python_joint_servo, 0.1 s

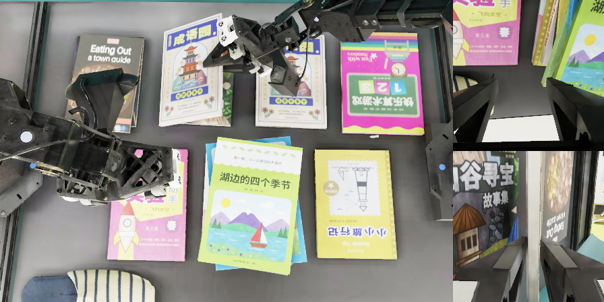R joints -36 28 16 -87 -42 -27, 188 45 86, -23 84 -49, 1 51 86, 8. L joints -13 -10 17 2 72 -110, -72 129 226, -1 -18 -98, 11 -98 18, 39. Camera -169 0 809, 25 2 -97, 2 -100 -2
right.servo_j([-0.620, 0.497, 0.282, -1.514, -0.738, -0.474])
right.gripper.move(0.008)
left.servo_j([-0.231, -0.168, 0.302, 0.036, 1.259, -1.917])
left.gripper.move(0.039)

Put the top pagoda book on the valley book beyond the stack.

right.servo_j([-0.618, 0.510, 0.288, -1.506, -0.716, -0.508])
right.gripper.move(0.021)
left.servo_j([-0.224, -0.179, 0.424, 0.026, 1.012, -1.880])
left.gripper.move(0.038)
